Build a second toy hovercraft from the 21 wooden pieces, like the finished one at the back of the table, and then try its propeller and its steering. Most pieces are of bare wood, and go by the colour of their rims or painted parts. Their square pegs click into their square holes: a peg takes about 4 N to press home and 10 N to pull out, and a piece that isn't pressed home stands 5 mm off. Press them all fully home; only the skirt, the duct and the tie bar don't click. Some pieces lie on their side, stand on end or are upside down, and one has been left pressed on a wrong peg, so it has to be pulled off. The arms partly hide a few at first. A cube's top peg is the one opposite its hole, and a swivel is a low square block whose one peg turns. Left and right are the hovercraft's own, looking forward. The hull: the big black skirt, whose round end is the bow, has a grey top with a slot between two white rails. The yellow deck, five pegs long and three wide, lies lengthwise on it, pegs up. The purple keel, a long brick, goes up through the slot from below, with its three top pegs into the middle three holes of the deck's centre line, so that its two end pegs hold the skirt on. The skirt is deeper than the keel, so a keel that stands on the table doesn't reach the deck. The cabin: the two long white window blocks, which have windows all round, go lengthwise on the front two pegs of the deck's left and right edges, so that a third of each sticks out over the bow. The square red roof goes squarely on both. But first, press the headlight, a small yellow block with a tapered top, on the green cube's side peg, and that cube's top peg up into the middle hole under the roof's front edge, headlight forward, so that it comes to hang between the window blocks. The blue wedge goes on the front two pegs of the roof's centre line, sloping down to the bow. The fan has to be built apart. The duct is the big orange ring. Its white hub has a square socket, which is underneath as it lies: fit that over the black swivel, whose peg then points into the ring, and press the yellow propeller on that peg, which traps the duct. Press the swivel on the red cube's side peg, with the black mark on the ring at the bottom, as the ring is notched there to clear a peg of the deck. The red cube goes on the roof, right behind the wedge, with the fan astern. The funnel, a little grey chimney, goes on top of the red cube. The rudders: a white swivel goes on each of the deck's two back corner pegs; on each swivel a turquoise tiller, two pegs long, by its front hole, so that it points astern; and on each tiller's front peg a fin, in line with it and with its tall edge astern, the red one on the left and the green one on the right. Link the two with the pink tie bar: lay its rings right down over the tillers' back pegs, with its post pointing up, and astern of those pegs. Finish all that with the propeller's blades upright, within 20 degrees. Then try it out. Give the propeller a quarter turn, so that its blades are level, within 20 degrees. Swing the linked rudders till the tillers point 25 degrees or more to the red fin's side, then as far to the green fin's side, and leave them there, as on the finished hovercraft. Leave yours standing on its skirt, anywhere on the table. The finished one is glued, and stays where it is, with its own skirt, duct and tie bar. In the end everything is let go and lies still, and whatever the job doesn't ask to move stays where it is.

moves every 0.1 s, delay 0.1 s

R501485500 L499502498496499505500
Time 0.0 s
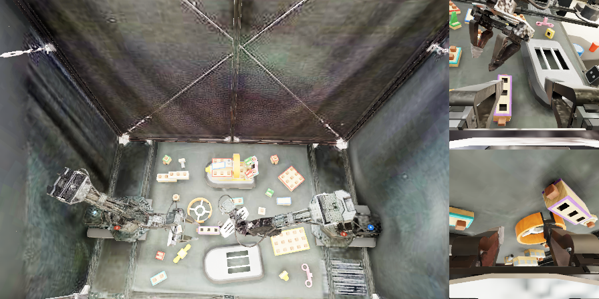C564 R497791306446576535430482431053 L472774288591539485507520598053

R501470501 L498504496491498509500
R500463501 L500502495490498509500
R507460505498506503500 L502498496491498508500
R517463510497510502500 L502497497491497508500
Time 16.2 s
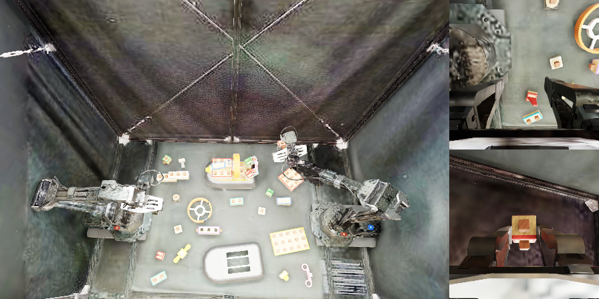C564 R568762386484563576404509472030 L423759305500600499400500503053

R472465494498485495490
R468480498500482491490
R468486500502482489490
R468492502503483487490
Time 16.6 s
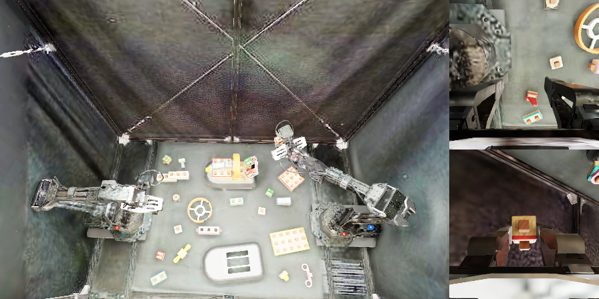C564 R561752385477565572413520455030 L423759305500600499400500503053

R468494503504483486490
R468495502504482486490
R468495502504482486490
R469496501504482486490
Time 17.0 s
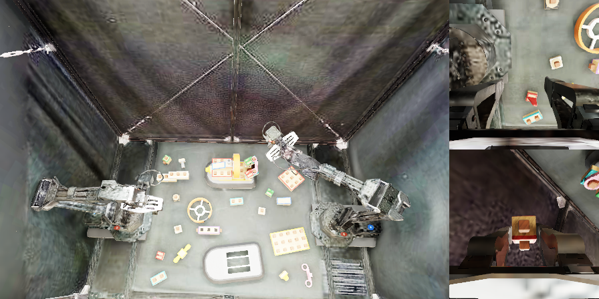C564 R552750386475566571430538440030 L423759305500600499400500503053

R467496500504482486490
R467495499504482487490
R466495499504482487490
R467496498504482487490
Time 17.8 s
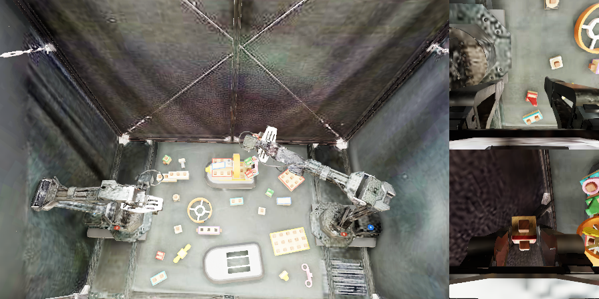C564 R534748385470568567479563426030 L423759305500600499400500503053

R467497495505481488490
R467497493505481488490
R467497493505482488490
R467498492505482488490
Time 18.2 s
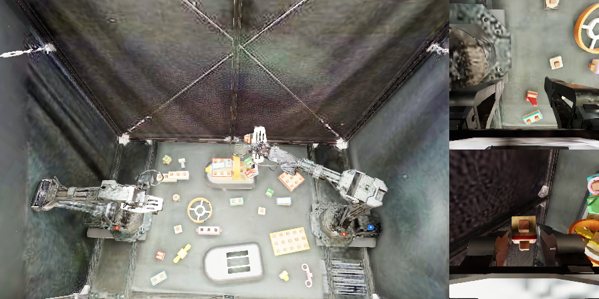C564 R526747384467569564507570429030 L423759305500600499400500503053

R467498491505481489490
R466498490505481489490
R467498490505482489490
R467499489505482489490
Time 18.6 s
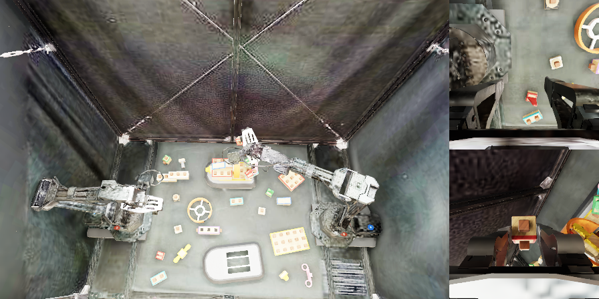C564 R516747382465570562534571438030 L423759305500600499400500503053

R468499488505481489490
R467499487506481490490
R468498487506481490490
R468498486506481490490
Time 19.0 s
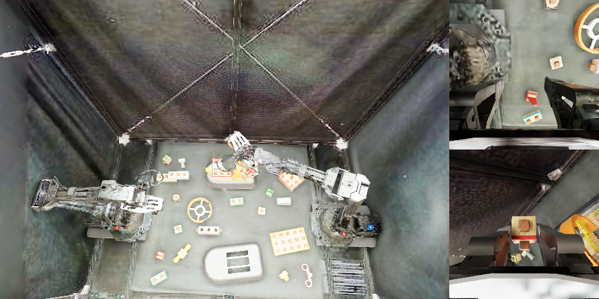C564 R508748379462571559557568454030 L423759305500600499400500503053

R468499484506481490490
R468499484506481491490
R468500483506480490490
R469499482506480491490
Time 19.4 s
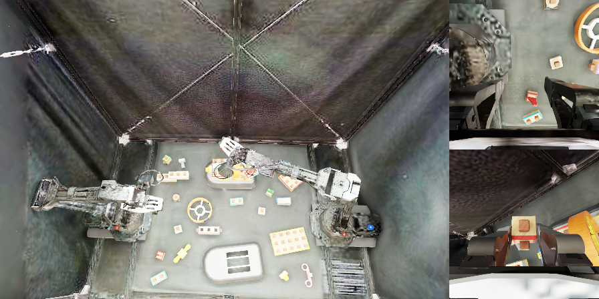C564 R499748374459573555575561475030 L423759305500600499400500503053

R470499482506480491490
R470499481507480491490
R470500480507480491490
R470500479507480492490
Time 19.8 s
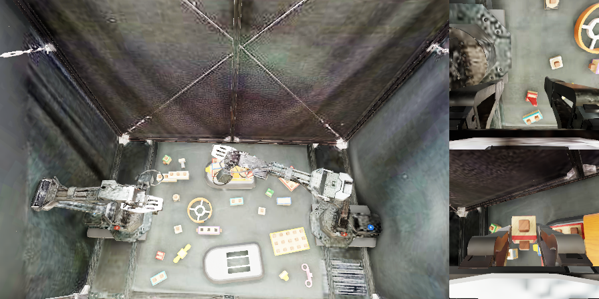C564 R491750370457574552586551500030 L423759305500600499400500503053

R470500479507480492490
R471499479507480492490
R471499478507480492490
R473501477507480492490
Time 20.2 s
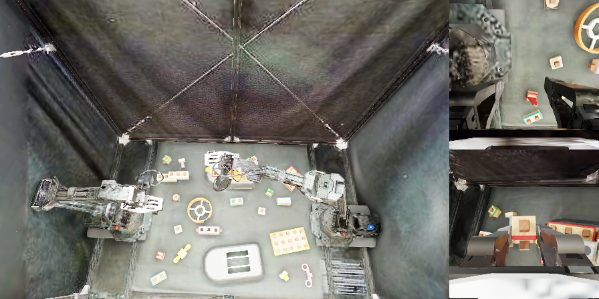C564 R483751364454575548589538525030 L423759305500600499400500503053

R472500475507480492490
R473500475507480493490
R473500475507480493490
R474500474508479493490
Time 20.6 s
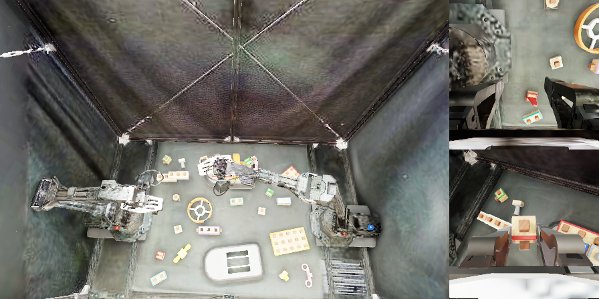C564 R476753358452576544583525549030 L423759305500600499400500503053

R475501474508479493490
R476501473508479494490
R476500472508479494490
R476509473508480494490
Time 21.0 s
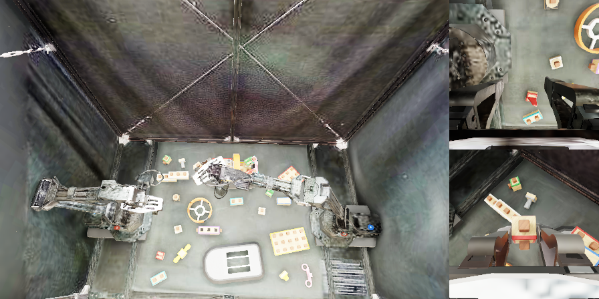C564 R469755351449577539570510570030 L423759305500600499400500503053

R475515473509480494490
R479525479507485496490
R483531485504491499490
R488536490503494500490
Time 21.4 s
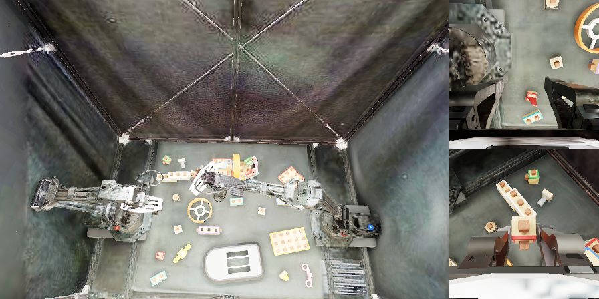C564 R463763345447577536557501582030 L423759305500600499400500503053

R493529493502496500490
R495529492501497500490
R497534492
R498542492
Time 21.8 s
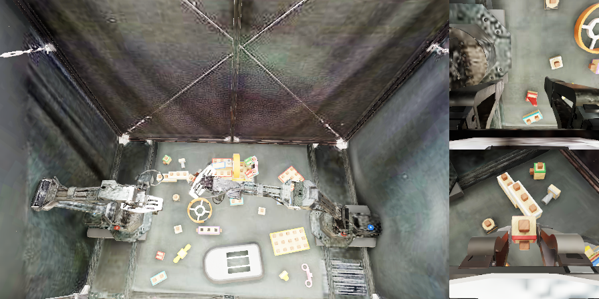C564 R462774345447577536555499583030 L423759305500600499400500503053

R498530492
R500530491
R501530490
R501531490500498500490
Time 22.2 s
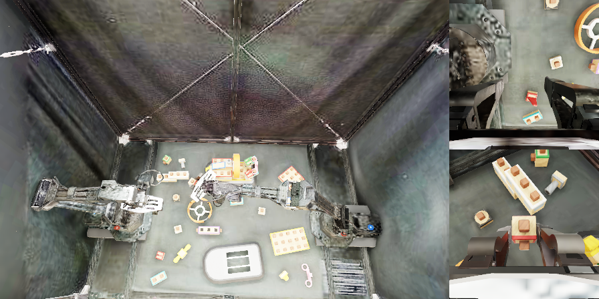C564 R463786345447577536555499583030 L423759305500600499400500503053

R500527488499497500490
R499518490
R499514490
R499513492
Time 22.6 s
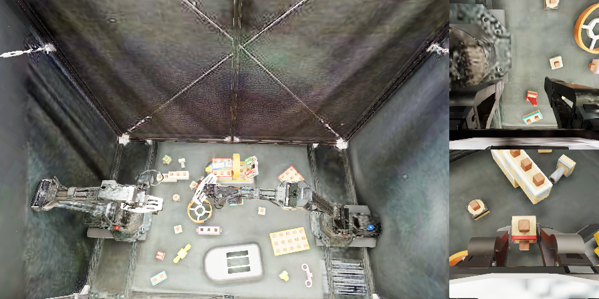C564 R463793344446577535554499584030 L423759305500600499400500503053

R499513493
R499512495
R500512497
R500511497
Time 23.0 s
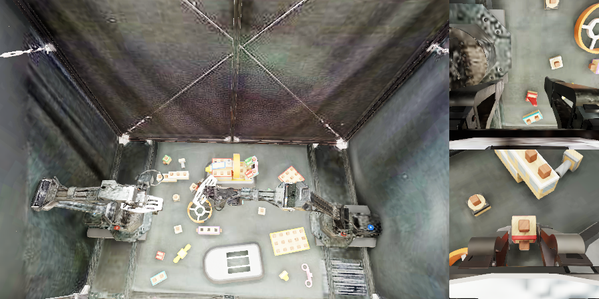C564 R463797343446577535553499585030 L423759305500600499400500503053

R500509497
R500508497
R500505497
R500502497
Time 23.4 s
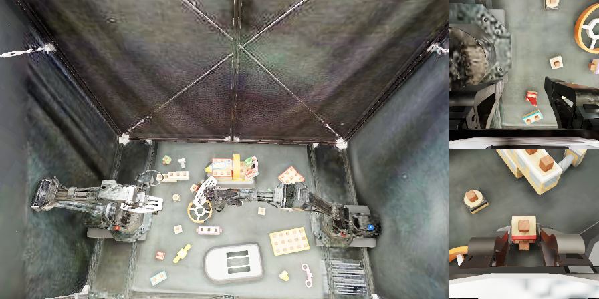C564 R463799343446577535553499585030 L423759305500600499400500503053

R501501497
R500501497
R499499497
R499498498
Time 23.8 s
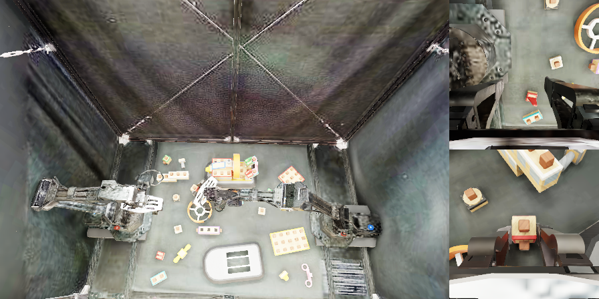C564 R463800342446577535553499585030 L423759305500600499400500503053

R499498497
R499498498
R499499497
R499498498
R499499497
R499498498
hold
R500498500
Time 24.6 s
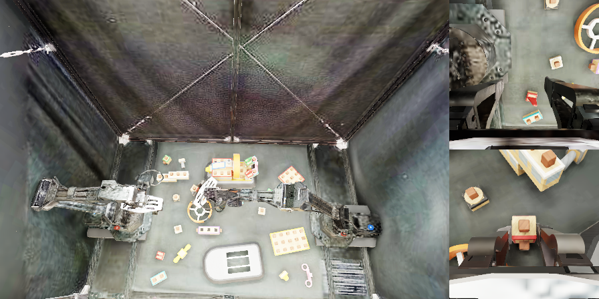C564 R463800342446577534553499585030 L423759305500600499400500503053

hold
hold
hold
R499498500
hold
hold
hold
hold
R499498501
hold
hold
R500500500
R499501500
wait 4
R500500500500500500514
R500498500500500500511
R500498500500500500509
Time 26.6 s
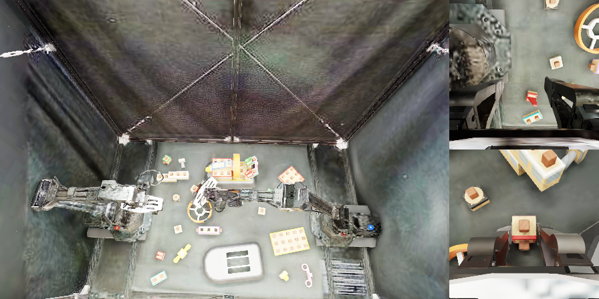C564 R463800342446577534553500585040 L423759305500600499400500503053

hold
hold
R501498501
hold
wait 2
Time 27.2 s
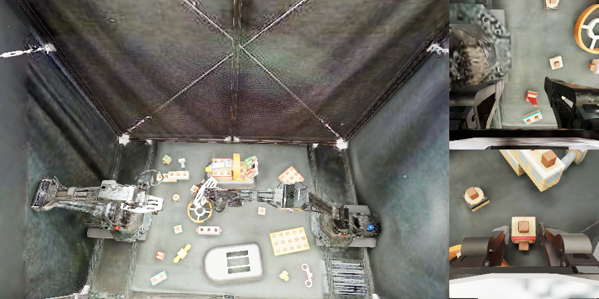C564 R463800342446577534553500585040 L423759305500600499400500503053

hold
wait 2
R505487497 L511509506498500501500
R509473495499501500500 L522518512497500502500
R510470493499502501500 L524520513496498502500
